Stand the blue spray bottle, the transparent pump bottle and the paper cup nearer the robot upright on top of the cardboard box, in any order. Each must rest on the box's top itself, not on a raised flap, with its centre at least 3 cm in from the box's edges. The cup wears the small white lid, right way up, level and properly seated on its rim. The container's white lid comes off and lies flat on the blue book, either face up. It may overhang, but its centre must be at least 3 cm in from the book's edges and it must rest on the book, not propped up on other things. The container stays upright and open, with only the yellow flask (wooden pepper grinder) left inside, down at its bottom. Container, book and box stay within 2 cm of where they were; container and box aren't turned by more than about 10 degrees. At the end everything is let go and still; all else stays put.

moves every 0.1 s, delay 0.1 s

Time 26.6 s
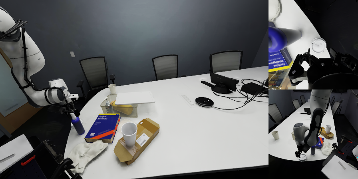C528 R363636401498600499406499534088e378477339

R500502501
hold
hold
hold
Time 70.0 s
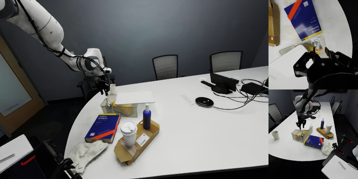C528 R429598423496600500414496551048e399469328

R503506500499501496500
R503505500499501496500
R503503500500501495500
R503501500500501495500
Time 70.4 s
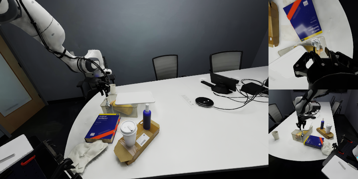C528 R429600423496600500414496551048e399470329

R503499500500501495500
R503498499499502496500
R503498499499502496500
R503498499499502496500
R503498498499502496500
R503499498499501496500
R503499498499501496500
R503499498499501496500
R503498498499501496500
R503498498499501496500
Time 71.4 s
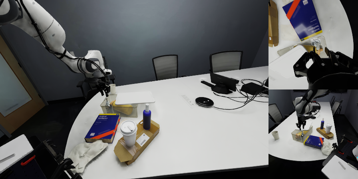C528 R430601424497600500414497550048e399470329

R502498498499502496500
R502498499499502496500
R502498499500501497500
R502498499500501497500
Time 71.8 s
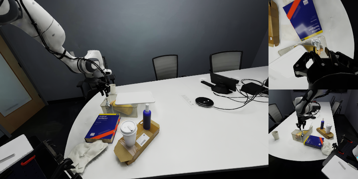C528 R430601424497600500414498551048e399470329

R502498498500501497500
R502498498500501497500
R502498498499501497500
R502498498499501497500
R502498498499501497500
R502498498499501497500
R502498498499501497500
R501498498
R501498498
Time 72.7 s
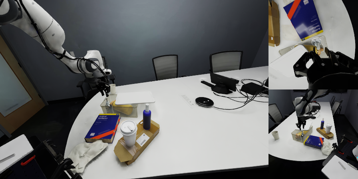C528 R430601424499600500414500551048e398470329

R501498498
R501498498
R501498498
R500498498
R500498499
R500498499
R501507498500501500500
R503517498500503500500
R503528498
